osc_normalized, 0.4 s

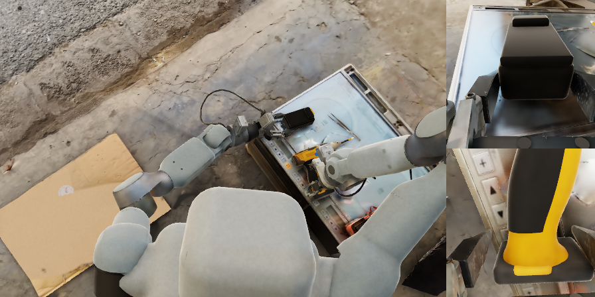R 310 -289 205, -2 1 -100, 43 -90 -2, 80. L 553 -189 217, 39 -88 -26, -90 -43 10, 62. Camera -5 30 1480, 33 1 -94, 8 -100 1

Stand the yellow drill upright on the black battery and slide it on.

[-0.001, 0.001, -0.003, 0.000, 0.000, 0.000, -0.58, 0.001, -0.001, -0.020, 0.000, 0.000, 0.000, 0.57]
